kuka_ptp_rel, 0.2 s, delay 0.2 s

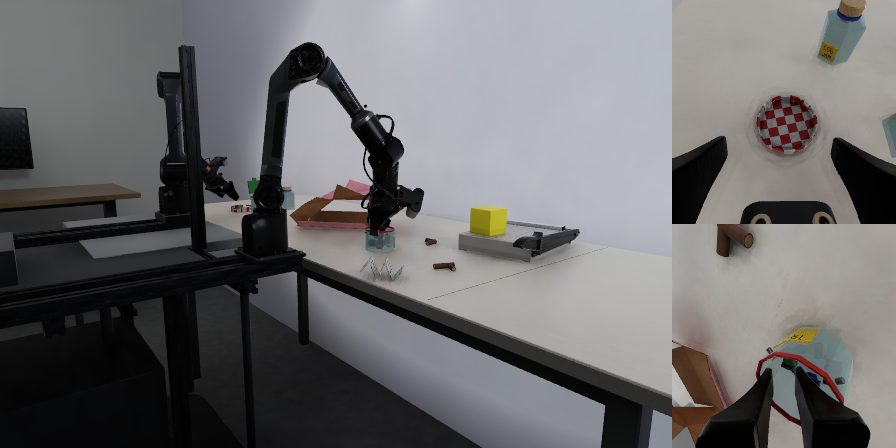R joints -27 101 -42 52 43 -17, 289 -331 45, 34 43 -84, -70 -48 -53, 20. L joints 63 91 -20 83 -37 -33, 236 463 65, 70 7 -71, 9 -100 -2, 98. Camera -471 -1174 271, 58 79 -18, 80 -60 -1

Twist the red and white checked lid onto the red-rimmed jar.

R: GRIP(20.1)
L: PTP_REL {A1 0.03, A2 -0.10, A3 0.13, A4 -0.18, A5 0.14, A6 0.02}
L: GRIP(99.8)
